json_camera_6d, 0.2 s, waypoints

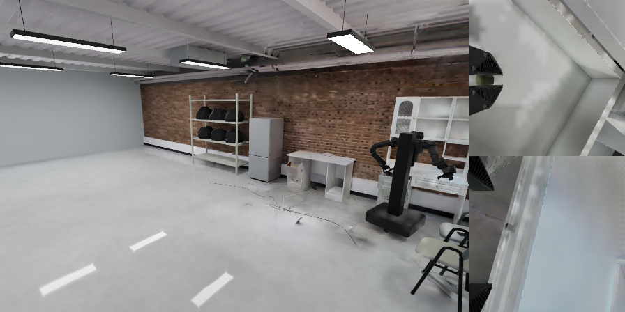R 2907 335 3225, 32 51 80, 90 10 -42, 108. L 2476 393 3649, 50 85 16, -7 23 -97, 15. Camera 1109, 0 -97 -23
{"right": {"position": [2.907, 0.335, 3.225], "rotation": [0.296, -0.857, 0.422, 0.900, 0.103, -0.423], "gripper": 0.108}, "left": {"position": [2.476, 0.393, 3.649], "rotation": [0.861, -0.477, -0.178, -0.074, 0.228, -0.971], "gripper": 0.015}}

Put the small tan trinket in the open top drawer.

{"right": {"position": [2.907, 0.334, 3.225], "rotation": [0.296, -0.857, 0.422, 0.900, 0.103, -0.424], "gripper": 0.108}, "left": {"position": [2.475, 0.428, 3.656], "rotation": [0.861, -0.477, -0.174, -0.068, 0.230, -0.971], "gripper": 0.000}}
